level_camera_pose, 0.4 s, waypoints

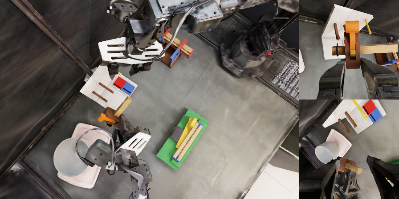R -72 485 157, -40 90 -20, 87 44 23, 45. L -87 567 34, -32 53 78, 63 -50 60, 24. Camera 766, 0 98 18, 100 0 0
R482621289460590480587544523045 L478642258468553578563450560024

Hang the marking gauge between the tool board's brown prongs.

R478617288455585471588548505044 L476639264451548573546443568000
